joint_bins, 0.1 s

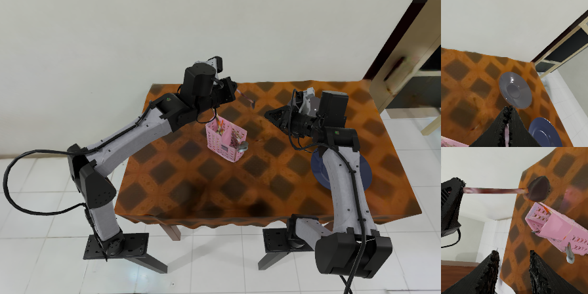R joints -7 61 64 -38 -50 32, 300 -217 329, 63 68 -37, 15 -58 -80, 29. L joints -50 107 109 -21 -9 -42, 388 -107 378, 72 -62 -31, -36 -72 60, 3. Camera -167 -47 870, 55 -2 -83, -3 -100 0

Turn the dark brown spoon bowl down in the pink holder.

126 122 122 131 128 109 82 126 132 138 116 125 134 0
